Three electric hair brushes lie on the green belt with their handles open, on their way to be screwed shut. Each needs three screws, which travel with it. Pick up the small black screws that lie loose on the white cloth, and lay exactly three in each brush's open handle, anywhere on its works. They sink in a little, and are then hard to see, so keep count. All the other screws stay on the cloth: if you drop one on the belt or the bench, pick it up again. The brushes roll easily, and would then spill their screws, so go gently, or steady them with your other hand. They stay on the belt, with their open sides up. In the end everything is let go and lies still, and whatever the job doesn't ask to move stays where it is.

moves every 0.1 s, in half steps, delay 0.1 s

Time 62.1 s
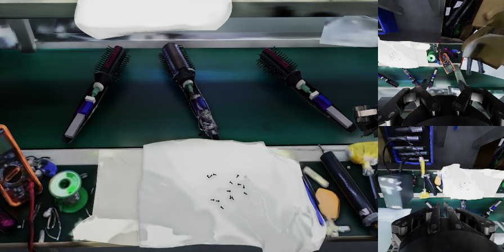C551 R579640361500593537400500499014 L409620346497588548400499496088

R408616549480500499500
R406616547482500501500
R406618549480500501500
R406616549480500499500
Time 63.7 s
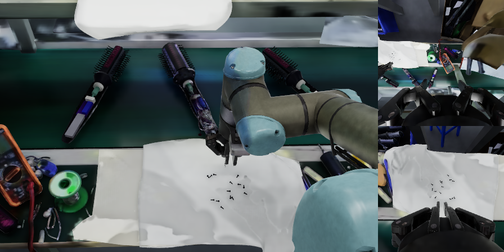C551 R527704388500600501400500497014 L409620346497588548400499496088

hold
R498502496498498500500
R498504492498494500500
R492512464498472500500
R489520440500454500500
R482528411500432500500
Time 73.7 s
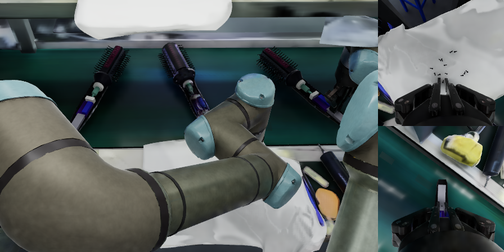C551 R606714439500600500418500442014 L533718384500600501408500540014

L500496500
L500496502
L502498502
hold
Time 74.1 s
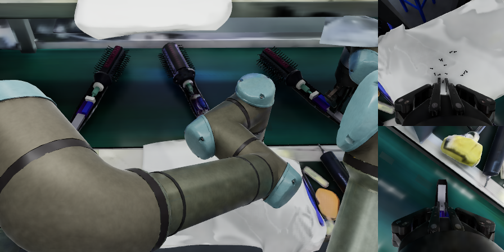C551 R606714439500600500418500442014 L533718384500600500408500540014

L500500502500500500486
L500500500500500500486
L500500500500500500486
hold
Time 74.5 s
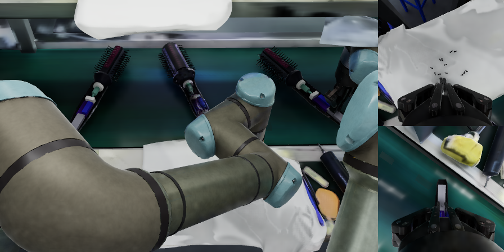C551 R606714439500600500418500442014 L534718384500600500408500540004

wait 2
R498492498 L496484502
R494482496 L490470504
R473476481 L463458518
R452472468 L437460527500498500497
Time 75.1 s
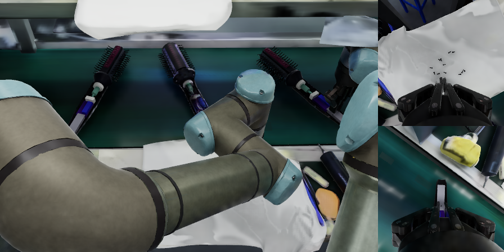C551 R606713438500600499419499442014 L532715385500600500408500540004

R421480446 L396468545500496500497
R405482437 L373476554500494500497
R392488427 L355486563
R392492427 L353492561500494500497
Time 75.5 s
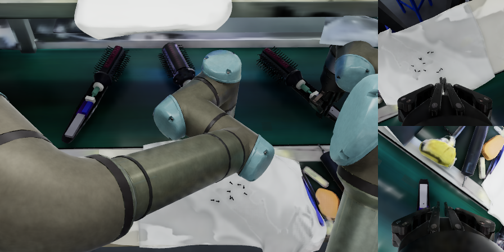C551 R591710429500600499419499442014 L514709393500600500407500538004

R390496425 L353496561
R390496425 L353498561500494500497
R390496425 L353498563500494498497
R390496427502498500500 L353498563500494498497
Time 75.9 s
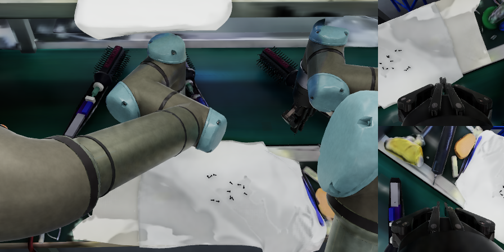C551 R569710413500600499419499442014 L483709406500600500406500534004

R390496425 L351500563500494500497
R390496425 L353500561
R390498425 L351502563500494500497
R390500425 L353500563500494500497
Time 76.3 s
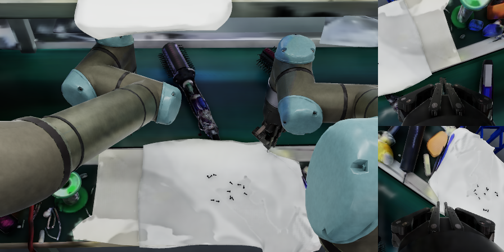C551 R551709402500600500419500441014 L460709416500600500405500531004

R394504429 L357502561500494500497
R396508429 L361502559500496500497
R415510444 L386504550
R434512453 L410504538500496500497
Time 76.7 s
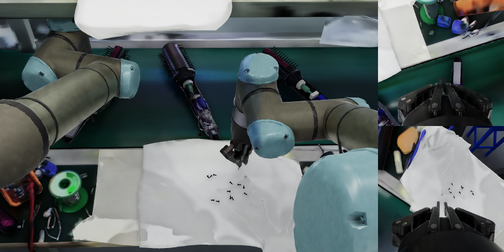C551 R532711389500600500419500441014 L434709427500600500404500528004

R463510474 L451504520
R479508485 L471504511
R496502496 L492502504
L494500502
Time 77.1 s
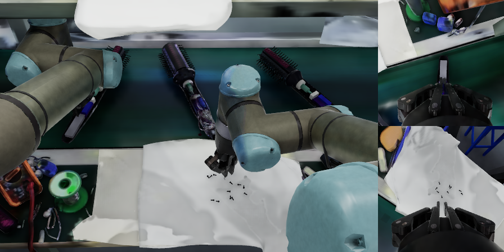C551 R525712384500600500419500441014 L425710431500600500404500527004

hold
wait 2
R506506492 L500504500
R513510483 L500510500500502500497
R515518479500498500500 L500518502
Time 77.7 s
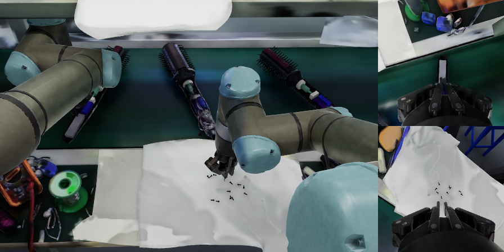C551 R526714383500600500419500441014 L425710431500600500404500527004

R515522481 L500524502500504500497
R507522488 L500522500
R506522494 L500518500
R500512498500500500486 L500510498500500500514
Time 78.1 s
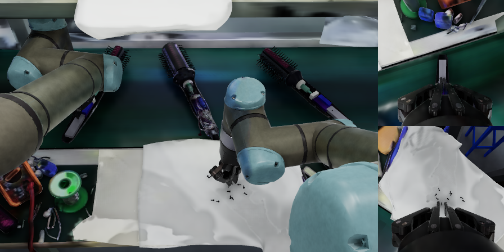C551 R528717380500600500420500441014 L425713431500600500404500528004

R500508498500500500486 L500506500500500500511
R500502498500500500486 L500502500500500500511
hold
hold
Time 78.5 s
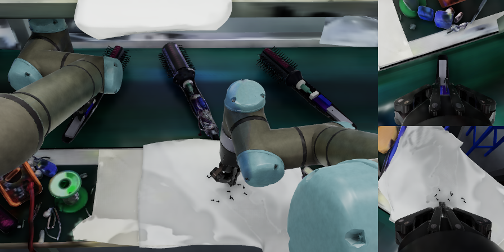C551 R528718380500600501420500441003 L425714431500600500404500528015

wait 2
R502486502 L504492498
R506470504 L508482496
R525458519 L535474482500492500500
R542458532 L561474471500484500500
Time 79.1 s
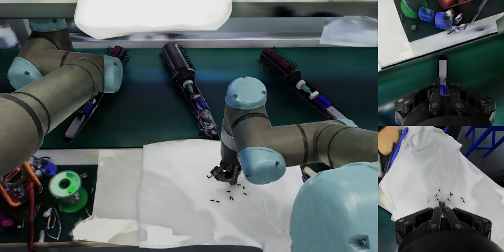C551 R529715380500600500420500441003 L425713430500600500404500528014

R569466553 L596480451500474500500
R583472562 L615484442500470500500
R596482571 L631490433500466500500
R596492569 L633494431500466500500
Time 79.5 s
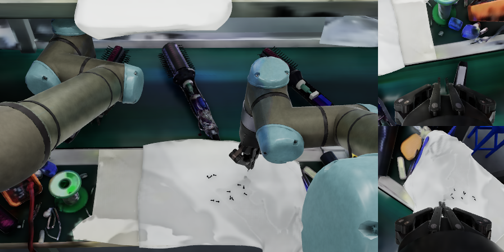C551 R541710389500600500420500441003 L442710422500600500401500512014

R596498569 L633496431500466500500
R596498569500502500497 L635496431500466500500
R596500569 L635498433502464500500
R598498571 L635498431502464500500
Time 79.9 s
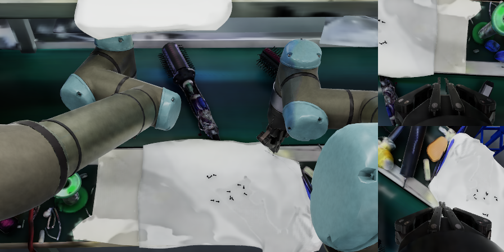C551 R558709401500600500419500441003 L466709410500600499400500490014

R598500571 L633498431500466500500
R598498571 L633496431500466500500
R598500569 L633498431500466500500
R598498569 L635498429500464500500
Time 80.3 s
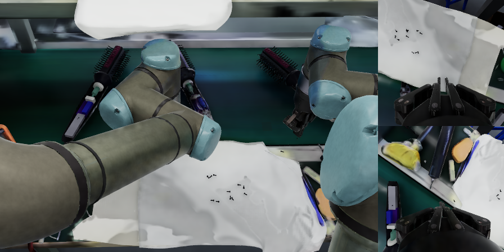C551 R578709416500600500419500441000 L494709396500600500406500466014

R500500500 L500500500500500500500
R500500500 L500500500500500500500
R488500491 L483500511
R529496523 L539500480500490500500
